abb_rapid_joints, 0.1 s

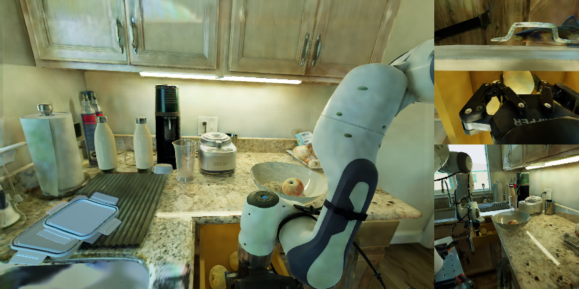R joints 42 58 6 -108 -23 166 85, 358 435 -141, 0 0 -100, 31 95 0, 58. Camera 89 679 439, 86 -39 -32, -40 -92 5
MoveAbsJ [41.8,58.0,5.5,-108.3,-23.1,166.4,84.7], vmax, fine, tool0;
g_MoveTo 58.5;

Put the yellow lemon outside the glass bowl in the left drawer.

MoveAbsJ [41.7,57.6,5.7,-108.8,-23.1,166.3,84.7], vmax, fine, tool0;
g_MoveTo 24.2;
